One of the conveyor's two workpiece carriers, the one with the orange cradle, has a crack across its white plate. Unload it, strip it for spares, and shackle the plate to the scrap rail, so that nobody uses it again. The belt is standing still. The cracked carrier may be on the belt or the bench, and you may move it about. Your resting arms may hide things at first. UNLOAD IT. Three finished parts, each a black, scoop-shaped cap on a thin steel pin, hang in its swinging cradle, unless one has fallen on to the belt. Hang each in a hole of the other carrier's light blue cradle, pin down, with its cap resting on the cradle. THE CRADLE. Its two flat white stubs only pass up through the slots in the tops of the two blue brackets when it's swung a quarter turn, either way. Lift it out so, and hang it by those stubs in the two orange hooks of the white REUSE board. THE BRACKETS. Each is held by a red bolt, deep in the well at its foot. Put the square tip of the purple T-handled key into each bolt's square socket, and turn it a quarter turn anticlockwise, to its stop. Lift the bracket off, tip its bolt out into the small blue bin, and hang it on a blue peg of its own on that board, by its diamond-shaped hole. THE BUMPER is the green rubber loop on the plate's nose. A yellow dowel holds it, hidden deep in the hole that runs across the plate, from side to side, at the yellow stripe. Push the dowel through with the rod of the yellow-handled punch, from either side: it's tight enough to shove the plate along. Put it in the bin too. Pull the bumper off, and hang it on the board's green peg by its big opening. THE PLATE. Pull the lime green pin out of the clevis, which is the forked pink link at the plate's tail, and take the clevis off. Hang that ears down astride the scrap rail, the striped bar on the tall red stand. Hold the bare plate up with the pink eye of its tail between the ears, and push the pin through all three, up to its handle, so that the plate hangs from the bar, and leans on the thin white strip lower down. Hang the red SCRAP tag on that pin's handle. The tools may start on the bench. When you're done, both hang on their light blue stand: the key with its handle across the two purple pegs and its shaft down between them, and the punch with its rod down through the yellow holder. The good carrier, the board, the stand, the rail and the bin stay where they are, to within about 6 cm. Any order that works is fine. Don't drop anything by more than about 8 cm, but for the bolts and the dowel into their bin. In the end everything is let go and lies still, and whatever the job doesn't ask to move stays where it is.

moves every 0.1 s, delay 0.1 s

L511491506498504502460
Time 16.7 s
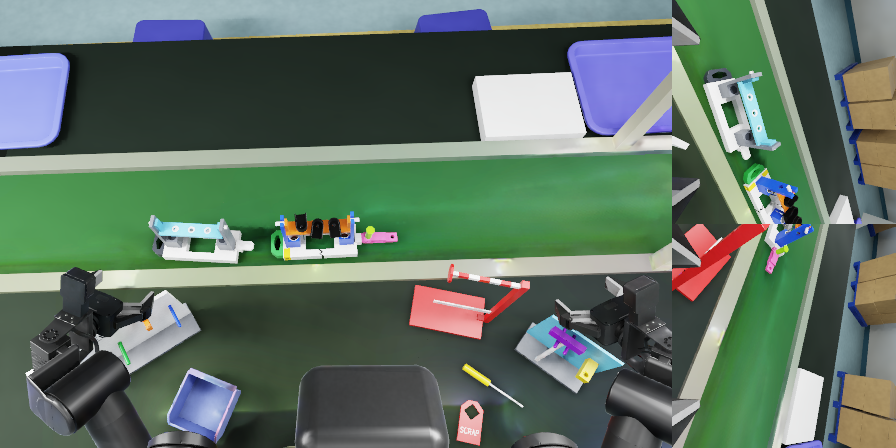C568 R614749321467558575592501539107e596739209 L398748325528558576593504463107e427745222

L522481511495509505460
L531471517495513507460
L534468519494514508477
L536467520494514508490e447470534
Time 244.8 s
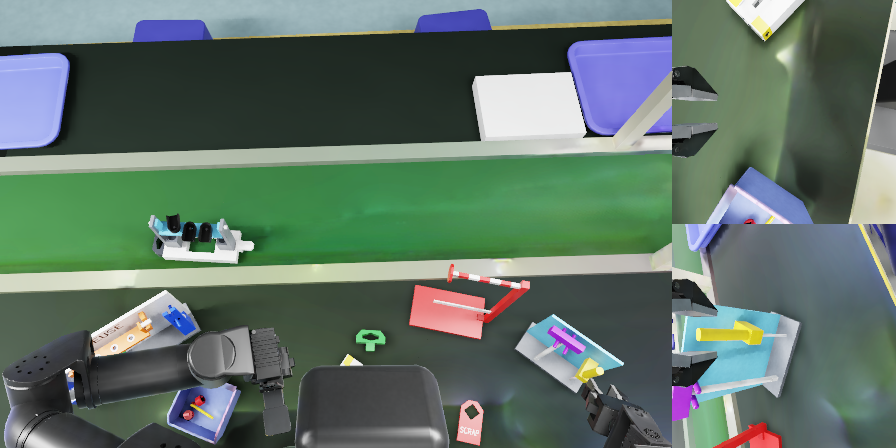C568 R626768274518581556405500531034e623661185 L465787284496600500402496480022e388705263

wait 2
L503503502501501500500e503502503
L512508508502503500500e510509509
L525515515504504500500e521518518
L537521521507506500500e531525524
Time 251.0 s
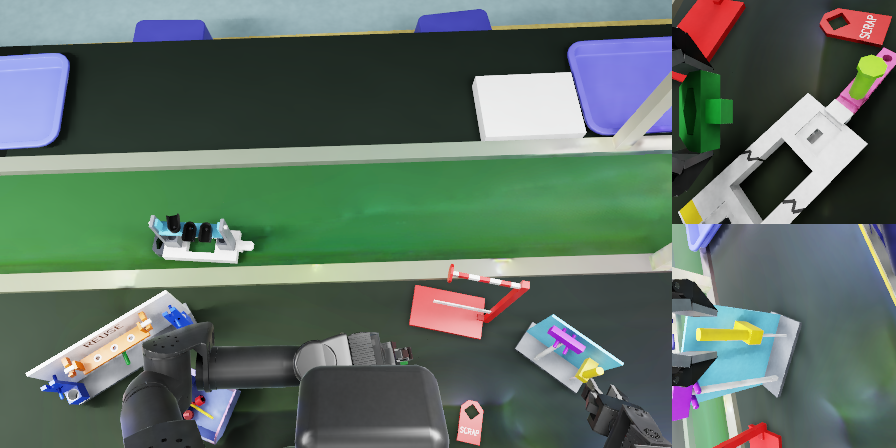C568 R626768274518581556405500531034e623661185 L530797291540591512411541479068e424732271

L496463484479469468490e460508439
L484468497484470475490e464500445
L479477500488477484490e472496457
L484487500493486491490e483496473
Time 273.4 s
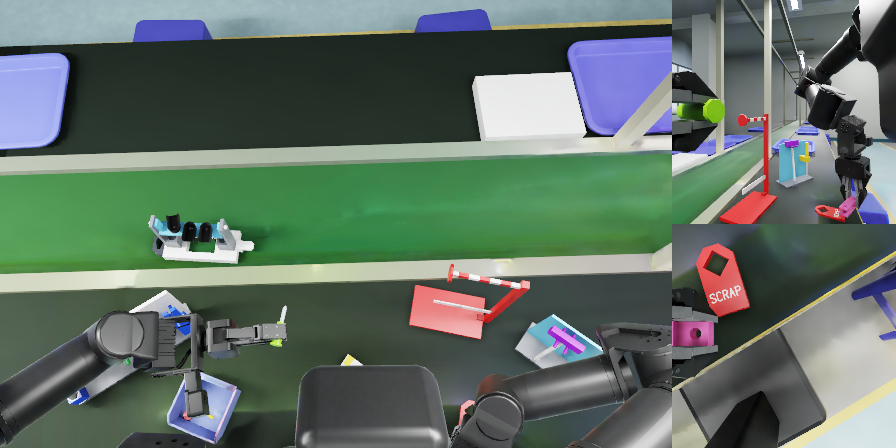C568 R564799244508600495450500413022e622701271 L475734295599500511500600499015e376684243

R499500503
R499500502
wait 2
R503499501499503500490e503496498
R512498501497510501490e513484491
R519496502495520502490e523471480
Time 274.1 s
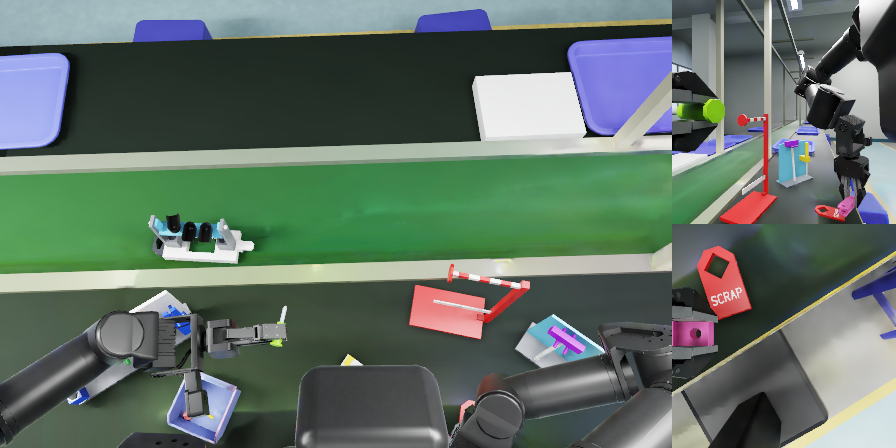C568 R565799245506600493445497417022e625697268 L475734295599500511500600499015e376684243

R519492505494528505490e529464467
R509489511495532511490e529464456
R497486518498533515490e525469450
R487484523501530517490e518479450
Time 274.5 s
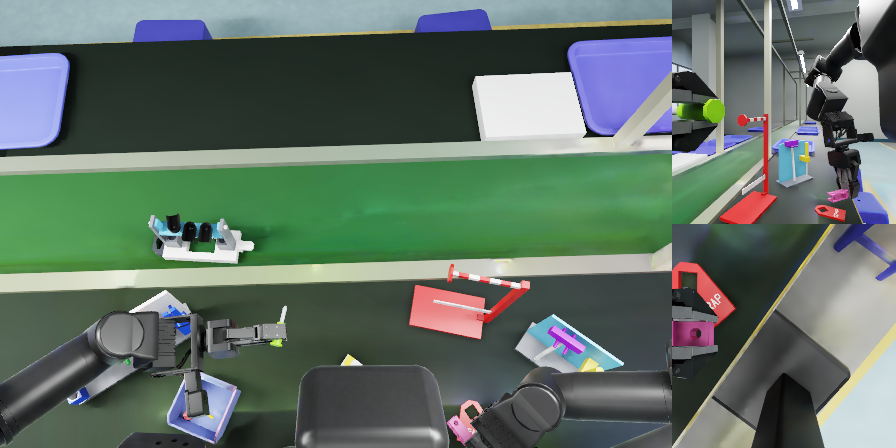C568 R568796247489598485419483444022e634687257 L475734295599500511500600499015e376684243

R483485524503524516490e511489457
R487490518503515510490e506496473
R495496507501506504490e502499489
R498499500
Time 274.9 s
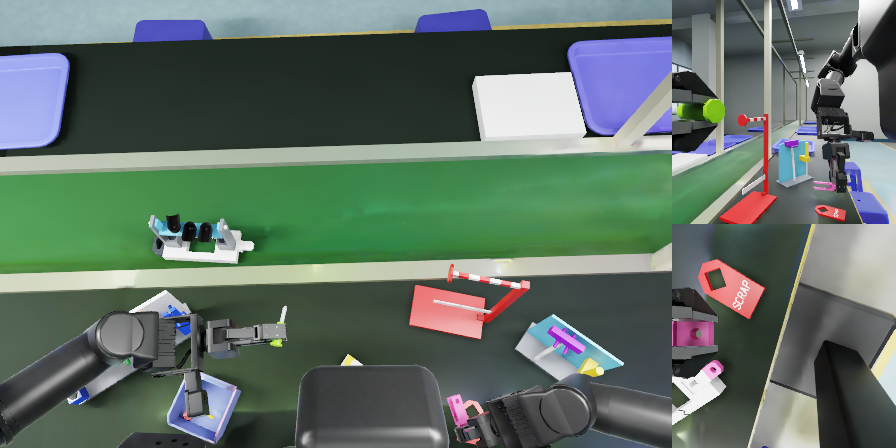C568 R563791255468595494411468468022e638682242 L475734295599500511500600499015e376684243

hold
hold
hold
R499499498499502501490e501500496
R494496495496507505490e501500488
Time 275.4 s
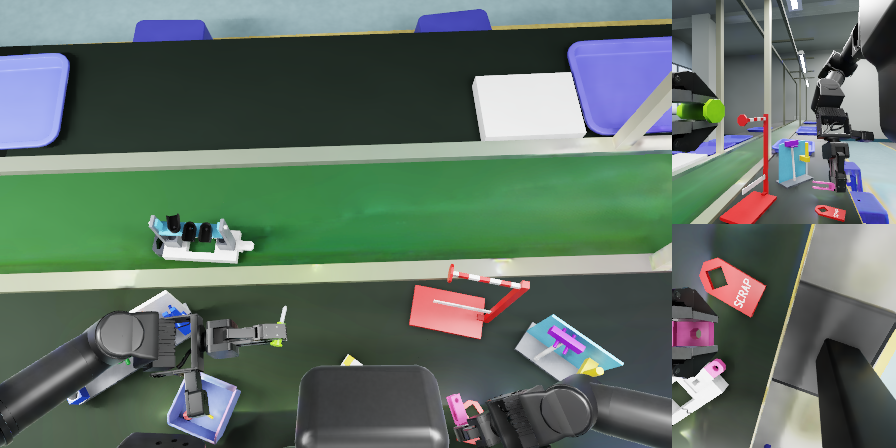C568 R563791255468594494411467469022e639682241 L475734295599500511500600499015e376684243

R487491492492515511490e502501476
R479485493489522517490e502502464
R470478498488528523490e499507454
R460467514490534529490e494514446
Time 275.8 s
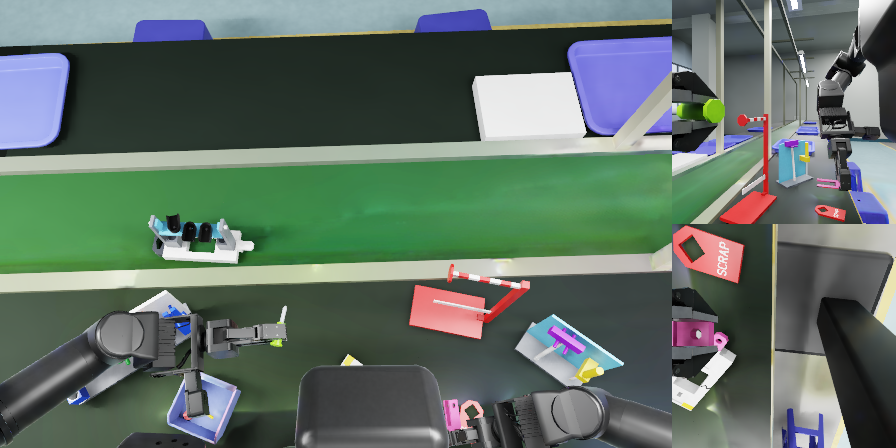C568 R552784251443582493418443503022e638684228 L475734295599500511500600499015e376684243

R454455532492538536490e488521442
R456444547494541542490e481530442
R465433563497544547490e473538445
R481424574500545551490e465545451
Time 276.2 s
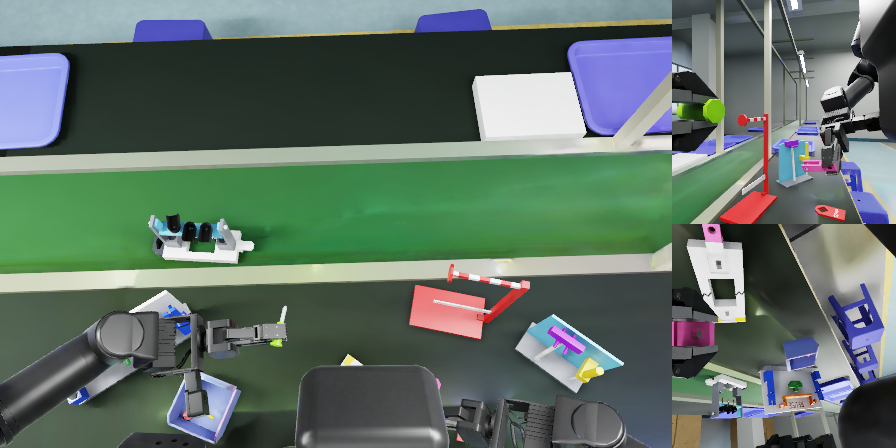C568 R534759270412534532482412544022e631695206 L475734295599500511500600499015e376684243

R502421577502544553490e457551459
R522425573504542553490e451554469
R537435562505540552490e448553479
R546449549504536550490e447549489
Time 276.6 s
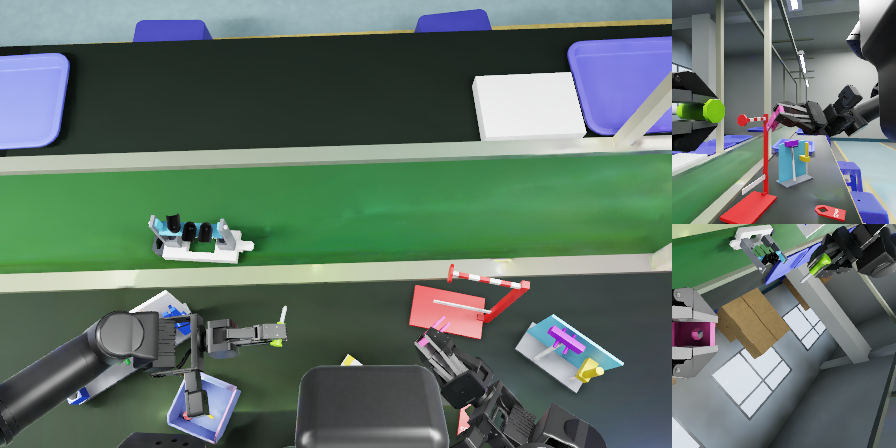C568 R540731297440477577564428528022e616712192 L475734295599500511500600499015e376684243

R546465537503531546490e448544497
R541479527502526540490e453537503
R531490518502520533490e460529506
R521497511501514524490e470521507
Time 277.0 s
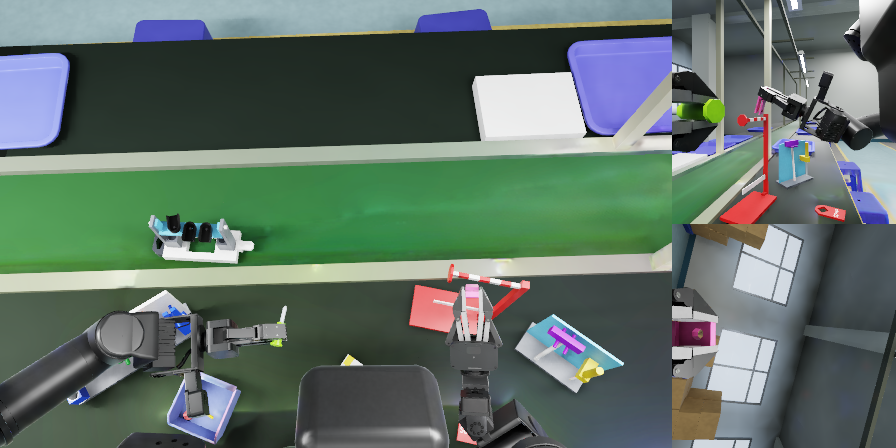C568 R558718311502456590598482489022e597728190 L475734295599500511500600499015e376684243

R511500506500508514490e482512505
R503500502500503505490e492505502
hold
hold
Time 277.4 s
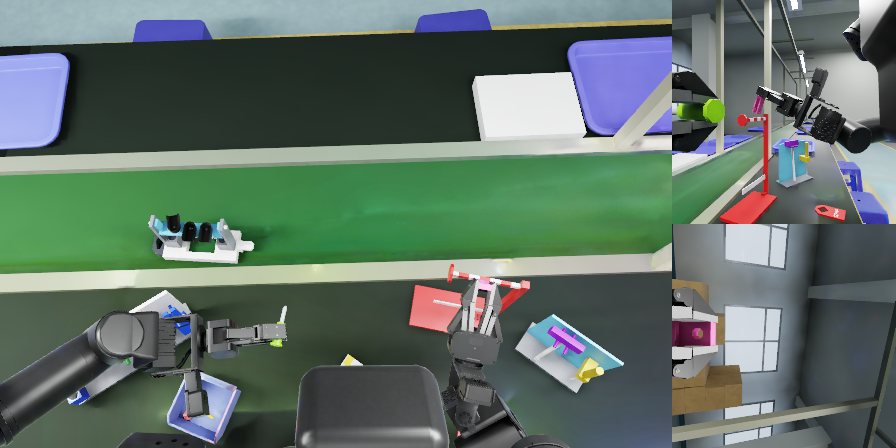C568 R563718314518457589598499479022e590733192 L475734295599500511500600499015e376684243

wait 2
R500501502502500500490
R501503503503500500490
R501502503
R500502503502500499490
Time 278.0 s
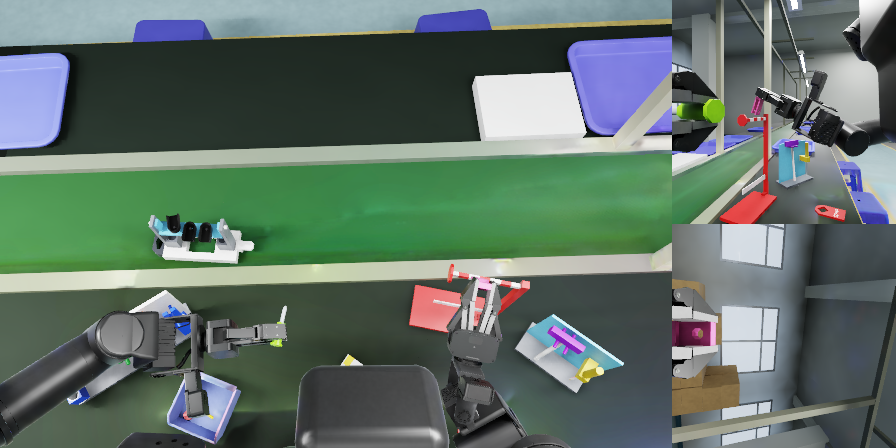C568 R563718314518455588598500479022e590734193 L475734295599500511500600499015e376684243

R500502503504500499490
R501502502
R501502502502500499490
R500502503503500499490
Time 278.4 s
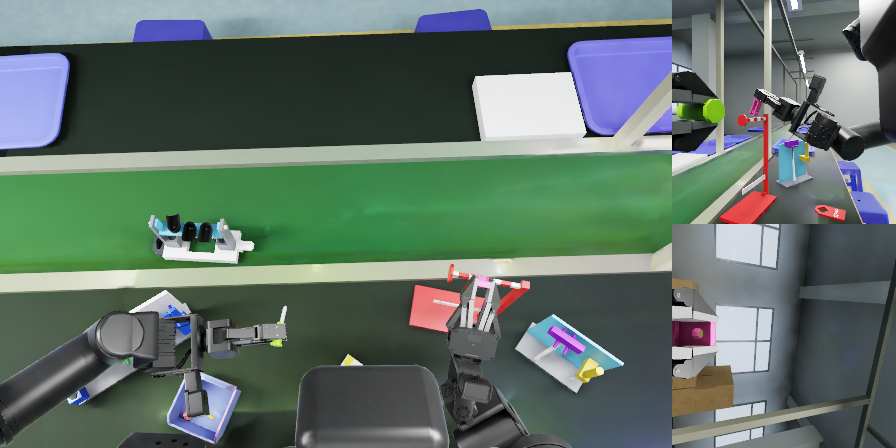C568 R563719315518452586598500480022e589736196 L475734295599500511500600499015e376684243

R500502503
R501502503
R501502502502500500490e504502507
R501501502e505502507
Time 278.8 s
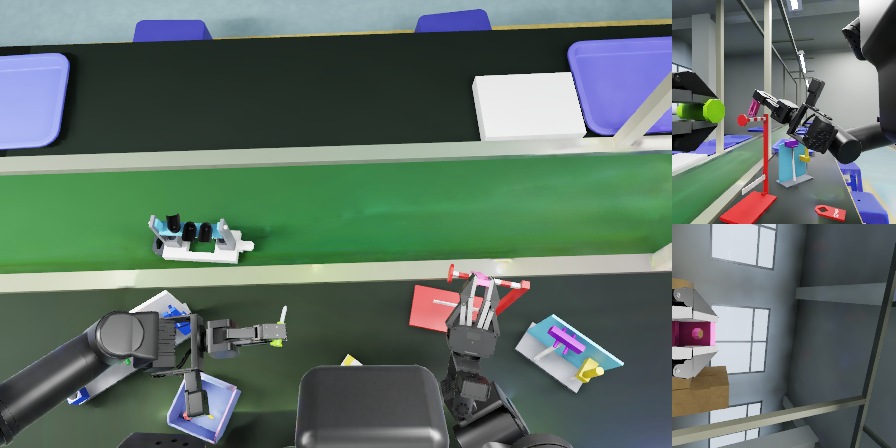C568 R563721316518449584598500479022e589737198 L475734295599500511500600499015e376684243

R500502503
R500502503
R501502502
R501502502499500500490
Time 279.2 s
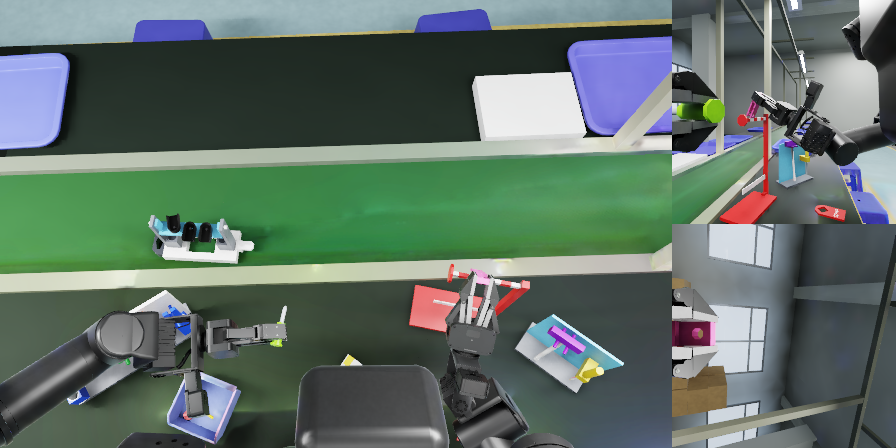C568 R563721318517449584598499479022e590738200 L475734295599500511500600499015e376684243

R501504503
R501504503498500500490
R501504504495500501490
R502505505492500502490
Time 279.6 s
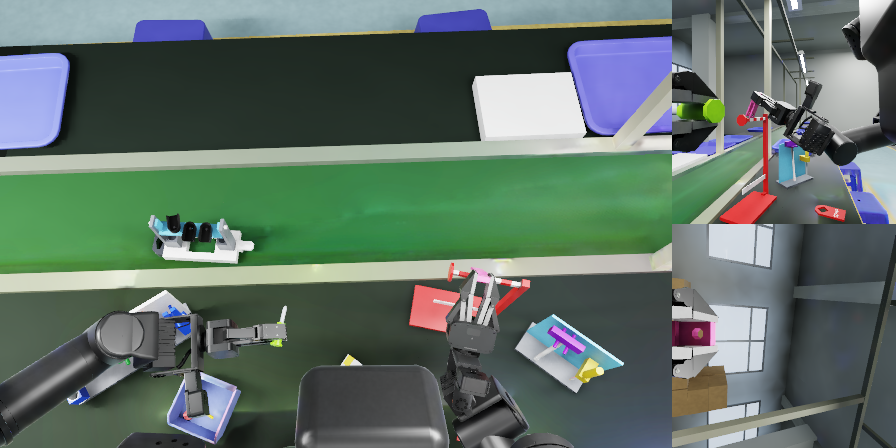C568 R563721319518450585598500479022e590738200 L475734295599500511500600499015e376684243

R501506504491500502490
R501507504490500501490
R500507502493500500490
R500500500500500500490
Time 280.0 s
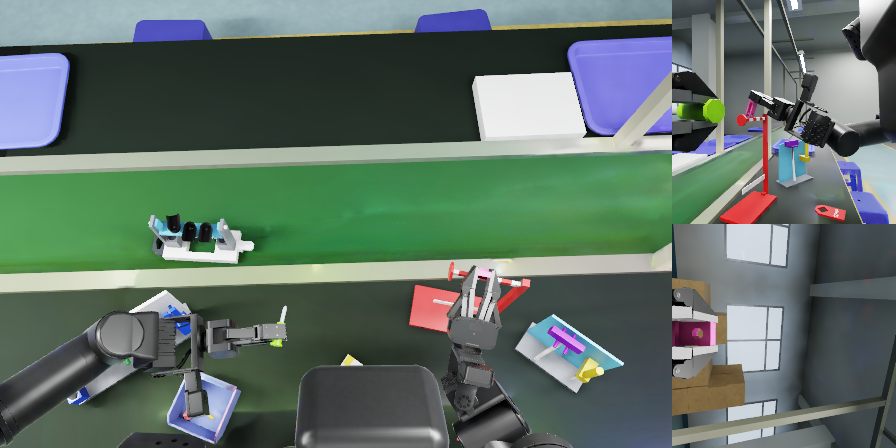C568 R564721320519458589598500479022e590736198 L475734295599500511500600499015e376684243

R500500500500500500490
hold
hold
R500497497501500500490
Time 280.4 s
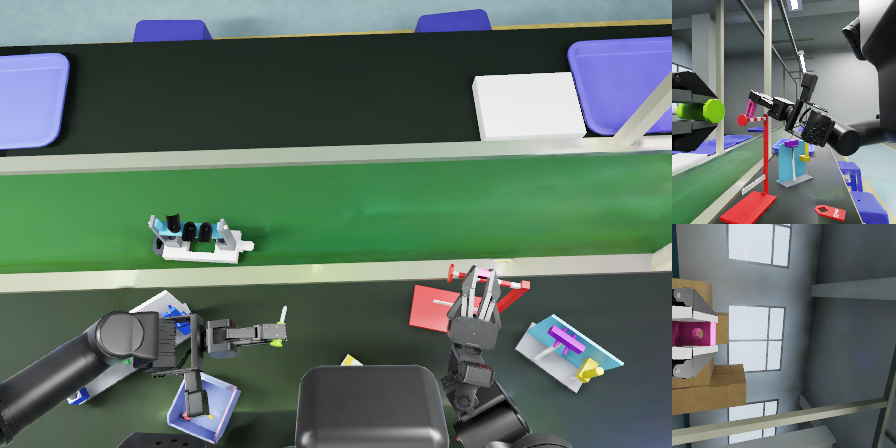C568 R564721320519459589598500479022e591736197 L475734295599500511500600499015e376684243

R499493495
R498493491503500499490
R499495490505500498490
R499499492504500499490
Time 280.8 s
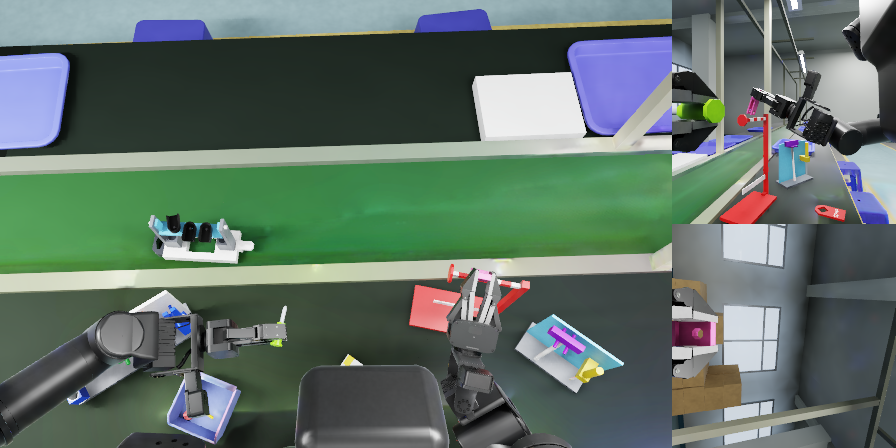C568 R563718318519456588598500479022e591736197 L475734295599500511500600499015e376684243

R499500496
R499500496501500499490
R499499495
R500499494502500499490
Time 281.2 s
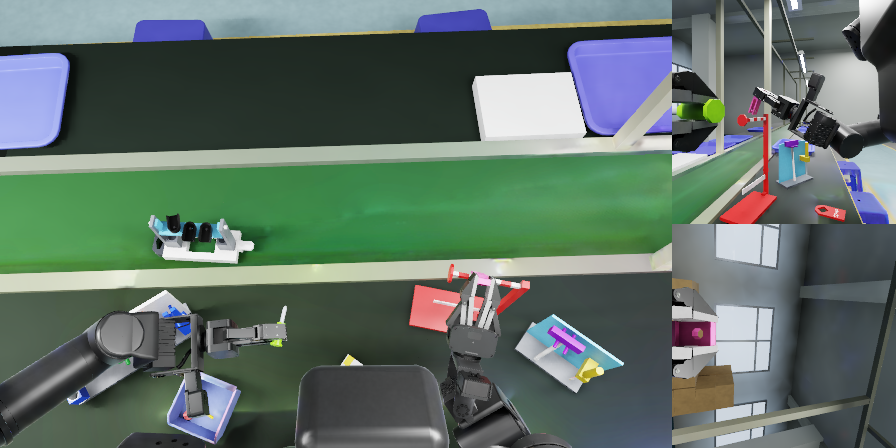C568 R563718316518453586598500479022e591736196 L475734295599500511500600499015e376684243

R500499494
R500500495502500499490
R500499496
hold
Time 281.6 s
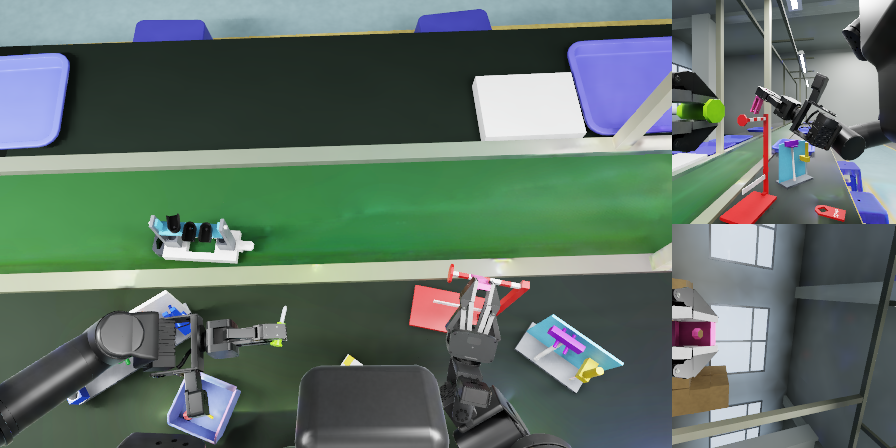C568 R562718314518450585598500479022e591735196 L475734295599500511500600499015e376684243

hold
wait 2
R501501501499500501490
R501503503497500501490
R500502502
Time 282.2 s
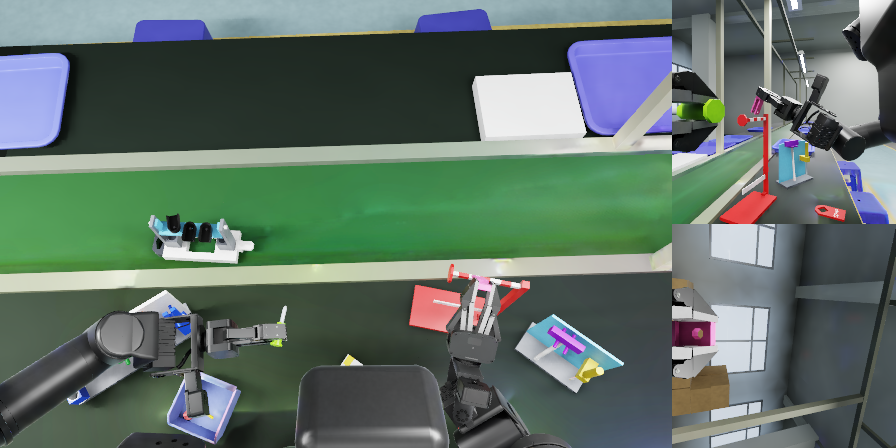C568 R563718314518451585598500479022e591735196 L475734295599500511500600499015e376684243

R499501502498499501490
R500503503496499501490
R500502502
R500502502498500501490
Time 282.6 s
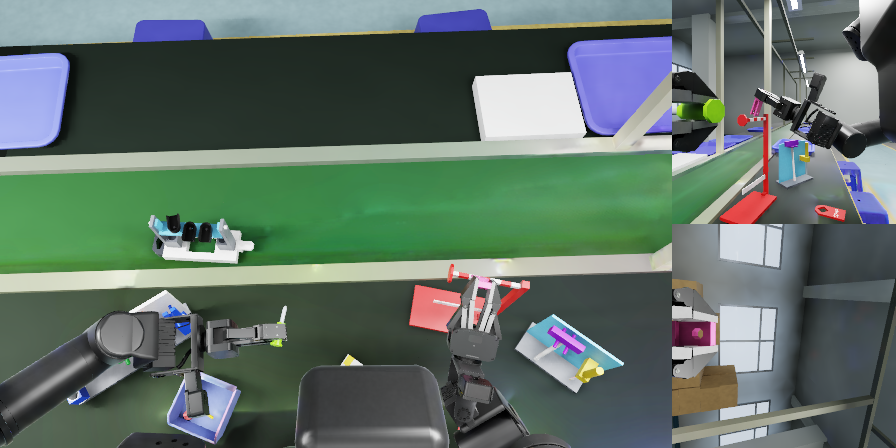C568 R563719315518455587598500479022e591735195 L475734295599500511500600499015e376684243

R500503503497500501490
R499502502
R499502502497500501490
R500503504496500501490
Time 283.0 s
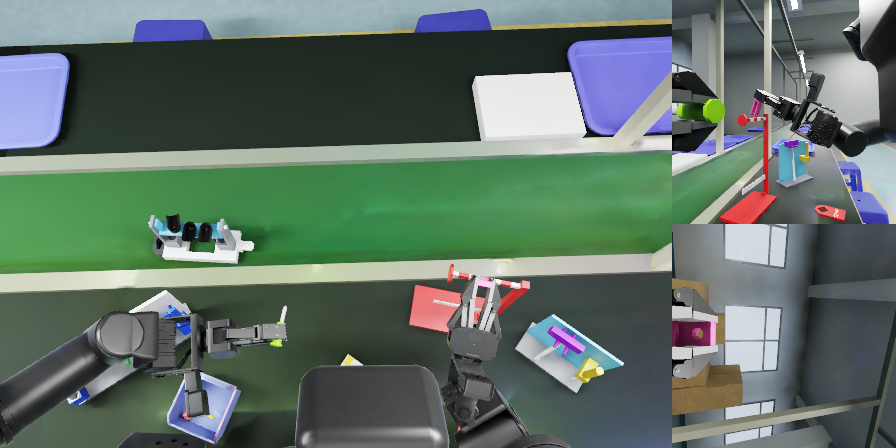C568 R563721316519459589598500479022e591734194 L475734295599500511500600499015e376684243

R499501502
R500502502
R500503503
R500503503
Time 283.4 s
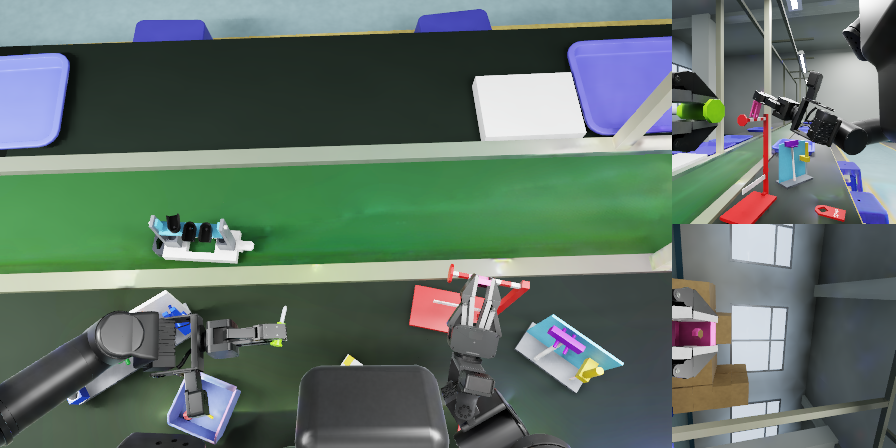C568 R563721317519460590598500479022e591734194 L475734295599500511500600499015e376684243

R500502503
R500502504
R499502503
R500503503498499501490
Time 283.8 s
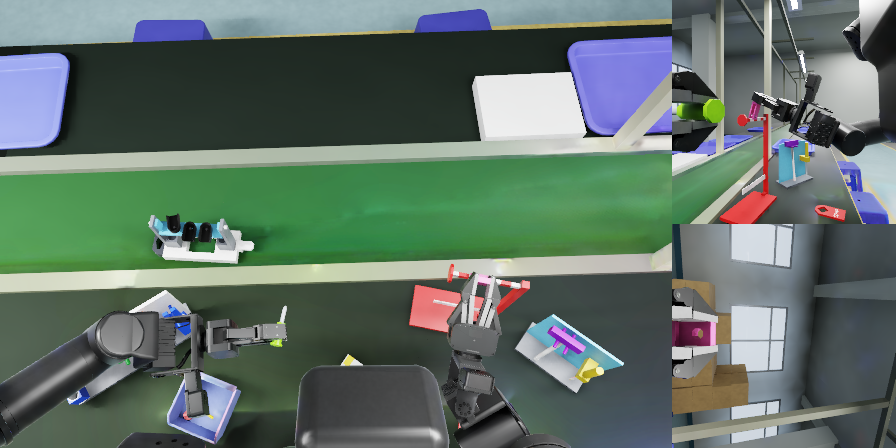C568 R564722318519460590598500479022e591735195 L475734295599500511500600499015e376684243

R500505504497499501490
R499504503
R500504503495500501490
R500503504493500502490
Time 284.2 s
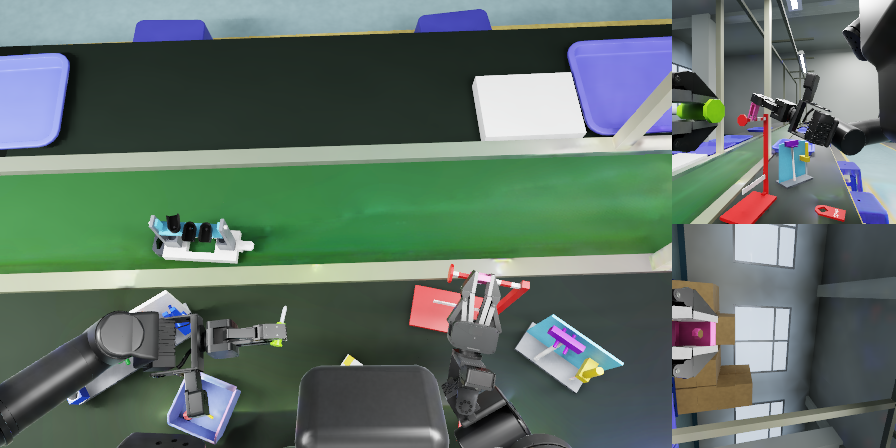C568 R564723319519463591598500479022e591735195 L475734295599500511500600499015e376684243

R500501504493500502490
R500502504492500502490
R500501502495500501490
hold
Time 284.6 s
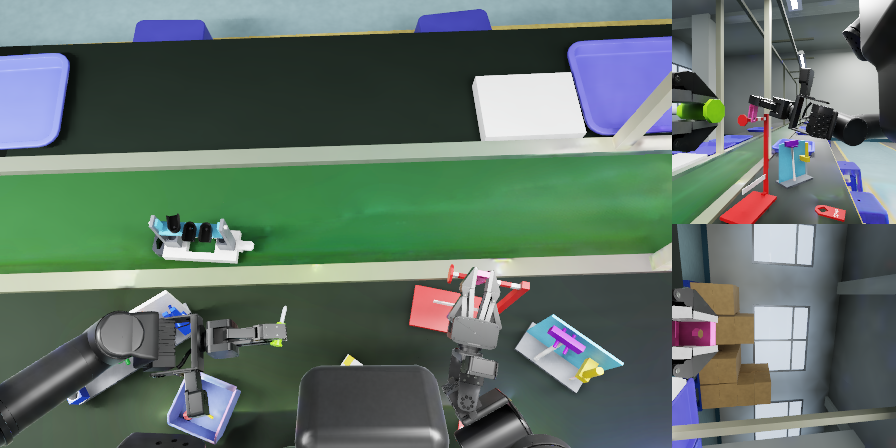C568 R564724321520473594598501479022e591734194 L475734295599500511500600499015e376684243

hold
hold
R500503503496499501490
R501505505491499502490
R501505505490500502490
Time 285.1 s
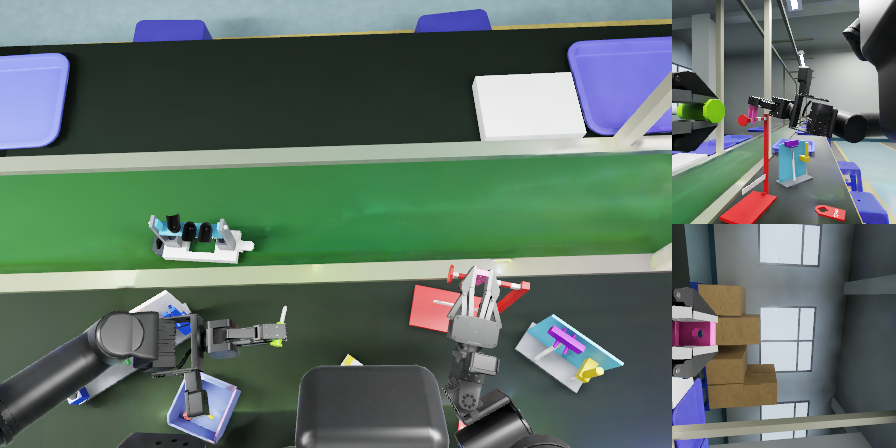C568 R564726322520481596598500480022e591733193 L475734295599500511500600499015e376684243

R501504505491500502490
R501508504494500502490
R501511502496500501490
R500515502496500501490
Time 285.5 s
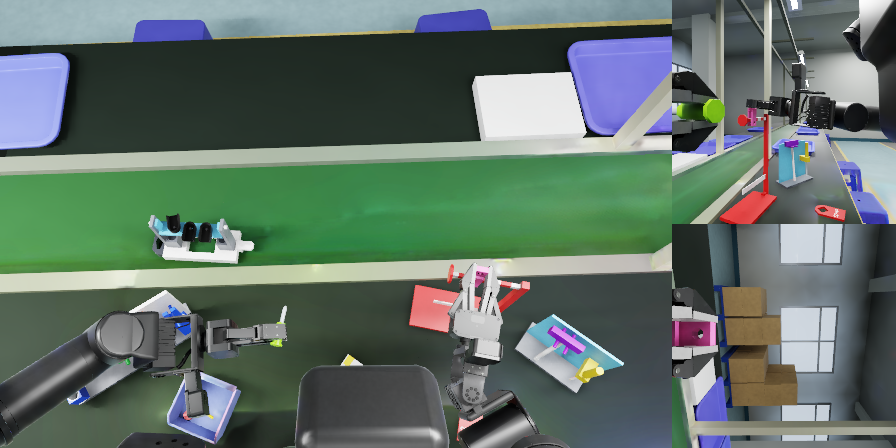C568 R565729324520491597598500480022e591733192 L475734295599500511500600499015e376684243

R500515502497500501490
R500512502
R500507501
R499503501
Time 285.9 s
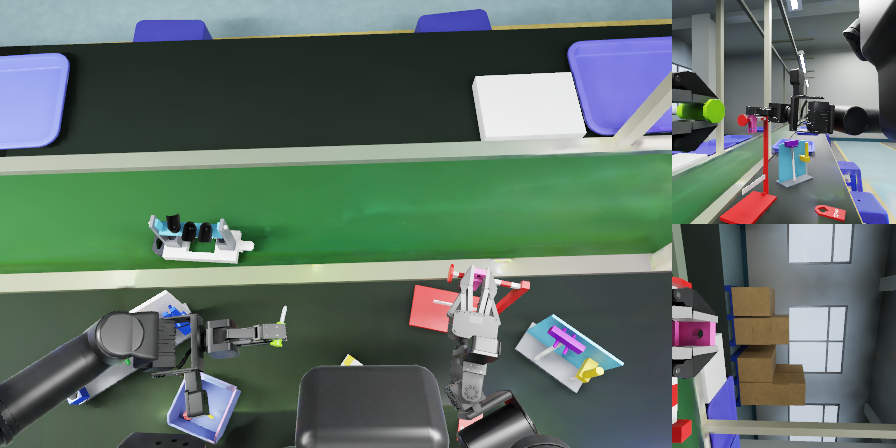C568 R565733324521494598598500479022e591733192 L475734295599500511500600499015e376684243

R499502501
R499501500499500501516
R499501500499500500516
R499501500499500500513
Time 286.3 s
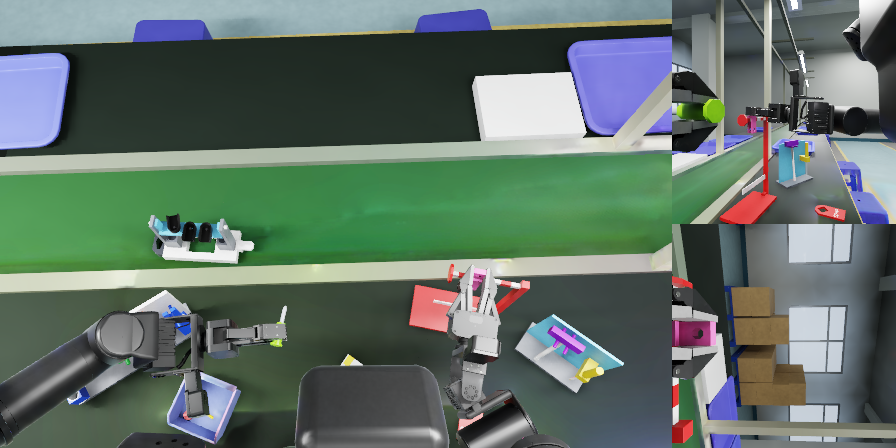C568 R565734324521494598598500479028e591733193 L475734295599500511500600499015e376684243

hold
hold
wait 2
R497501489
R495501478
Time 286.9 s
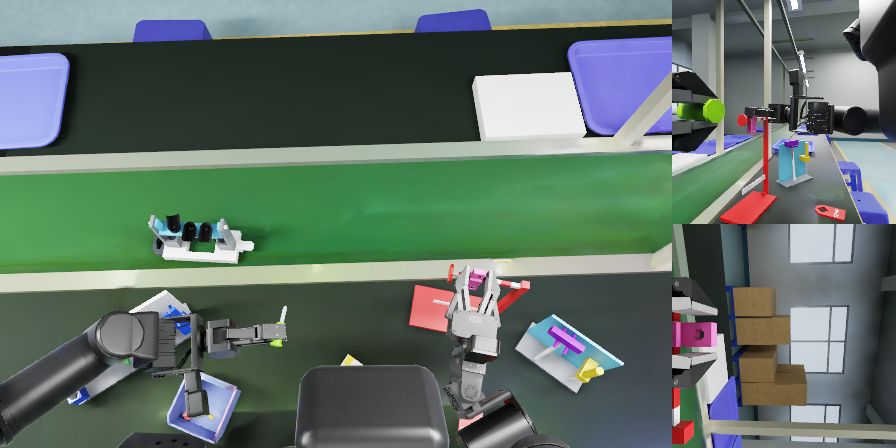C568 R565734324521494598598500479036e591733192 L475734295599500511500600499015e376684243

R494498476
R495494480
R497493484
R498496490
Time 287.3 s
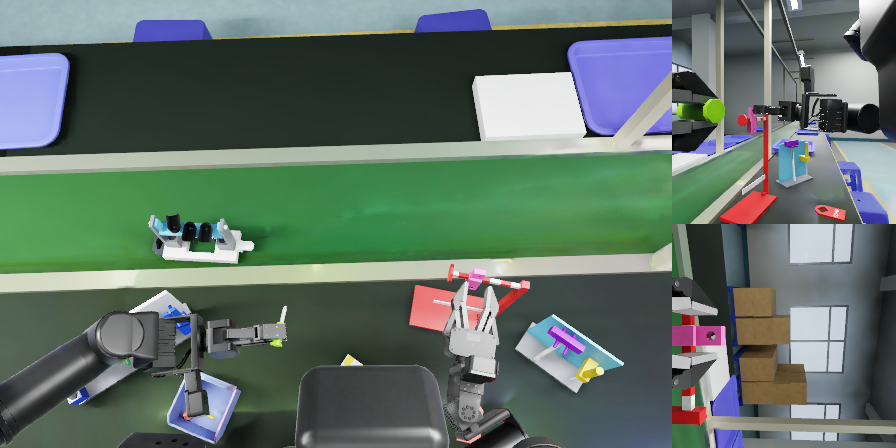C568 R563732315521495598598500479036e592727185 L475734295599500511500600499015e376684243

R497492487
R496485481
R497490487
R499498496
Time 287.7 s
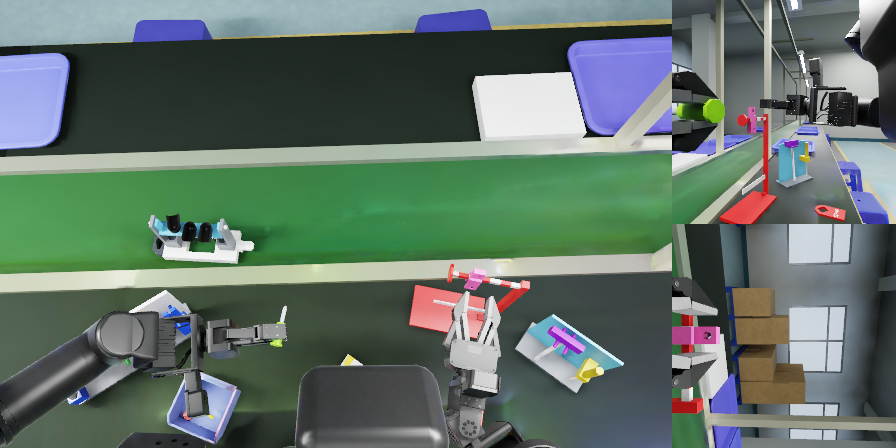C568 R562728310521495598598500479036e593724182 L475734295599500511500600499015e376684243

hold
hold
L500483500
L500466500
L499457501
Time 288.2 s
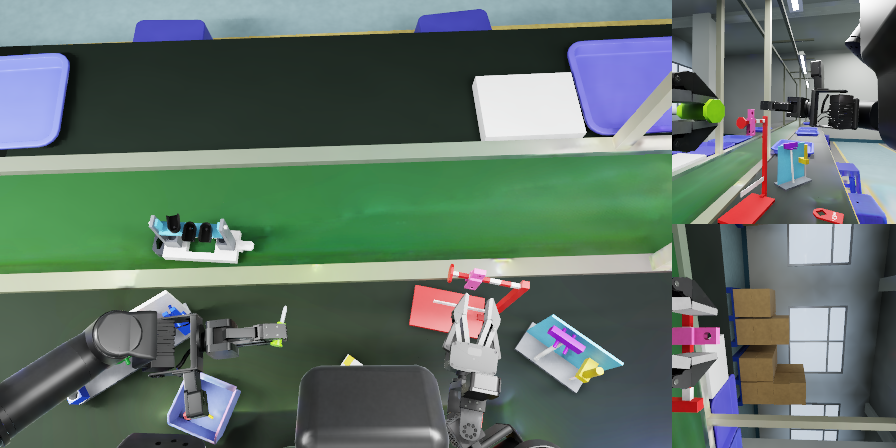C568 R561728309520495598598500480036e593723181 L475730295599500511500600498015e376682242

L499456501
L499474501
L499492501
hold
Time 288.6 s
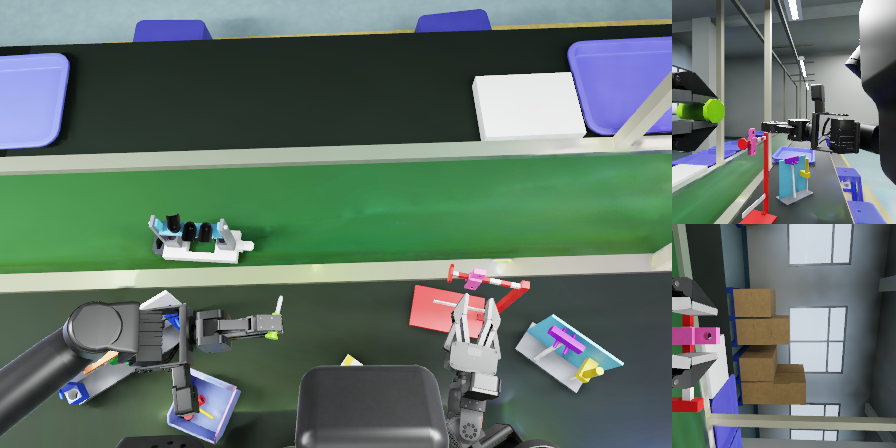C568 R561728309520495598598500480036e593723181 L475717295599500511500600499015e375676238

hold
R496498502502498499500e502502503
R484491507506492497500e509506512
R468482514511484495500e518512525
R454475516516477491500e526515537
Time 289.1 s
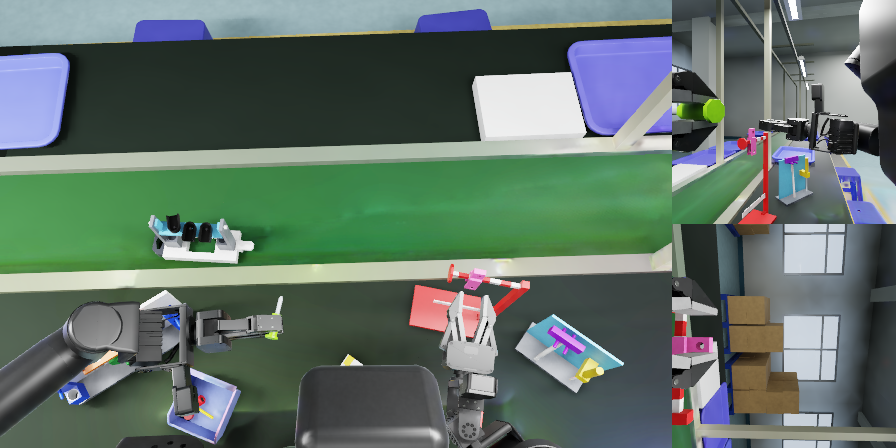C568 R557725311512489599599498488036e596724185 L475717295599500511500600499015e375676238

R444472513520472486500e531514548
R439475507523468482500e535510557
R440481499524466478500e537503562
R448492493523467473500e538493563
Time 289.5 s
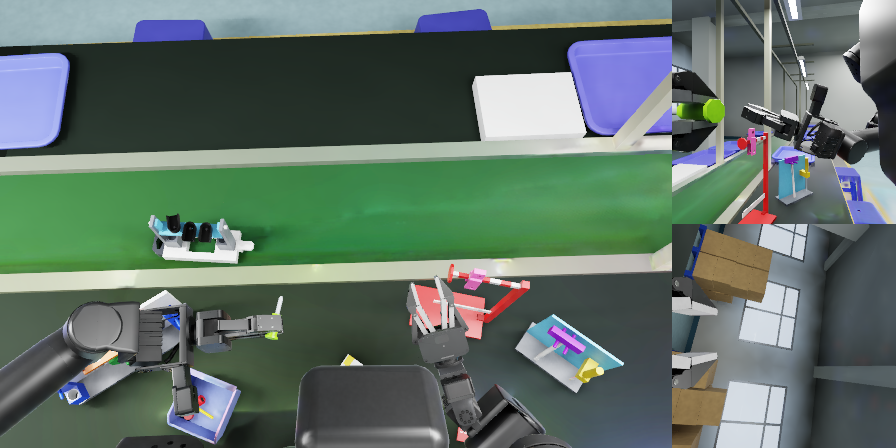C568 R533715314466463586593475527036e609728204 L475717295599500511500600499015e375676238

R459504489523469470500e536484561
R474516489521472468500e533476556
R490525492518476467500e529471548
R504528496516481469500e524469539
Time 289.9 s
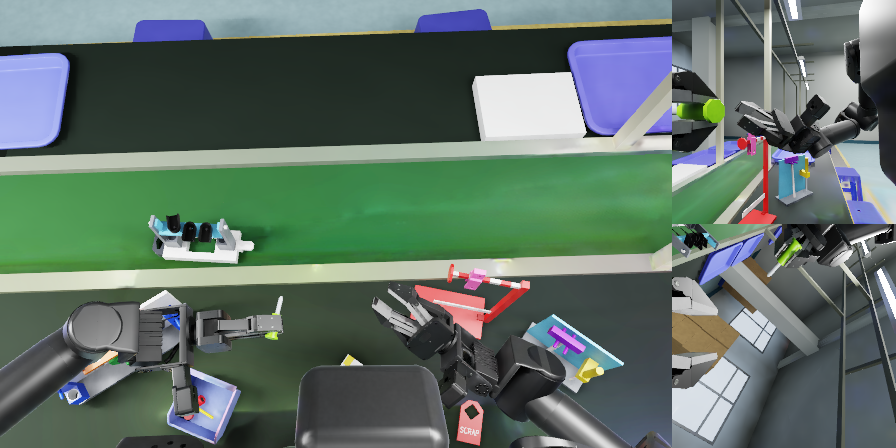C568 R517720307414472543548425546036e623720228 L475717295599500511500600499015e375676238

R513526501513486474500e519471530
R515520503509490480500e513477521
R511512504505494488500e507486511
R505504503502498495500e503494505
